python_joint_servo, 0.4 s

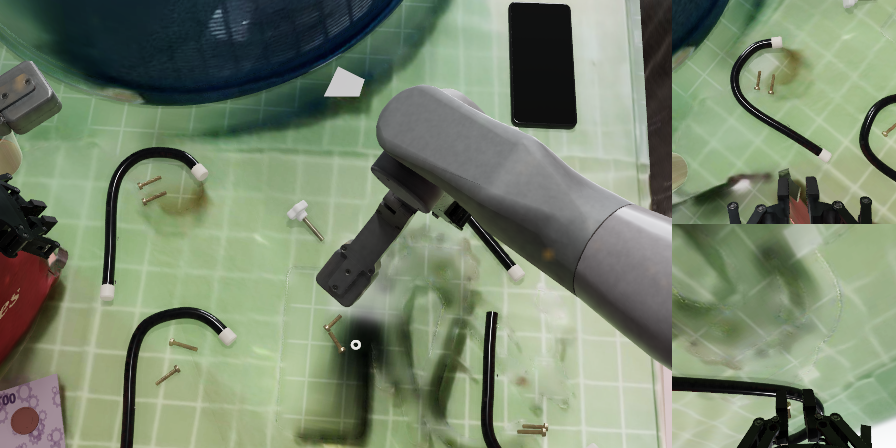R joints 92 7 -118 -58 2 0 62, 562 -51 56, 25 -8 -96, 57 82 8, 11. L joints -114 66 128 -87 -63 36 -42, 482 326 153, 31 -36 -88, -76 -66 0, 13. Camera 148 25 965, 39 2 -92, 6 -100 0
right.servo_j([1.600, 0.128, -2.058, -1.014, 0.040, -0.002, 1.079])
right.gripper.move(0.011)
left.servo_j([-1.985, 1.154, 2.229, -1.519, -1.103, 0.622, -0.733])
left.gripper.move(0.013)

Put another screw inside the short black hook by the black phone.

right.servo_j([1.574, 0.078, -1.961, -1.104, 0.180, 0.133, 1.196])
right.gripper.move(0.010)
